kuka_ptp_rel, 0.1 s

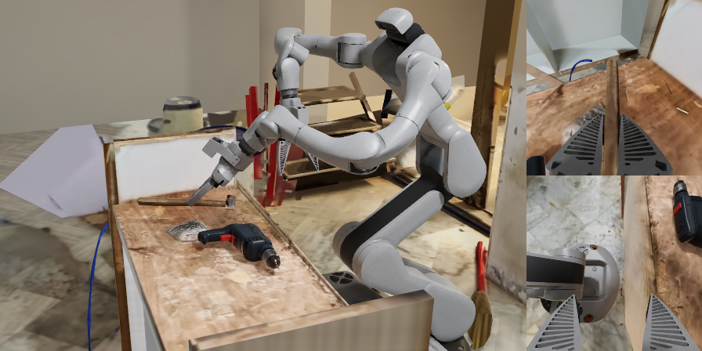R joints 41 -75 -89 -154 61 -67 33, 293 -84 140, -1 34 -94, 100 4 0, 118. L joints 3 21 52 -94 -84 56 49, 655 -63 92, 62 -30 -72, -44 -90 0, 26. Camera 1035 1703 828, -31 -89 -34, -95 33 0

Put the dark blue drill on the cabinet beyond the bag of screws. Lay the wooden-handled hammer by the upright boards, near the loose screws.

R: PTP_REL {A1 2.10, A2 -1.39, A3 -3.04, A4 -0.87, A5 -0.65, A6 0.85, A7 0.31}
R: GRIP(119.6)
L: PTP_REL {A1 -0.80, A2 -2.19, A3 0.98, A4 2.64, A5 1.08, A6 -0.82, A7 -0.49}
L: GRIP(0.0)
